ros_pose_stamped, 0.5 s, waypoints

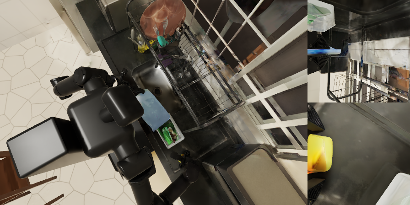R 251 -412 -6, 0 1 -100, 81 58 0, 91. L 218 155 210, 67 -74 -3, 5 1 100, 10. Camera 118 -183 1310, 12 21 -97, 87 -49 0
right_pose: {position: {x: 0.2510, y: -0.4124, z: -0.0058}, orientation: {x: -0.456, y: -0.890, z: -0.002, w: 0.002}}
right_gripper: {position: 0.0907}
left_pose: {position: {x: 0.2176, y: 0.1552, z: 0.2104}, orientation: {x: 0.663, y: 0.270, z: 0.235, w: 0.657}}
left_gripper: {position: 0.0103}

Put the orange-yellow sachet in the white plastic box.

right_pose: {position: {x: 0.2508, y: -0.4131, z: 0.0022}, orientation: {x: -0.456, y: -0.890, z: -0.001, w: 0.001}}
right_gripper: {position: 0.0348}
left_pose: {position: {x: 0.2175, y: 0.1552, z: 0.2103}, orientation: {x: 0.663, y: 0.271, z: 0.235, w: 0.657}}
left_gripper: {position: 0.0000}
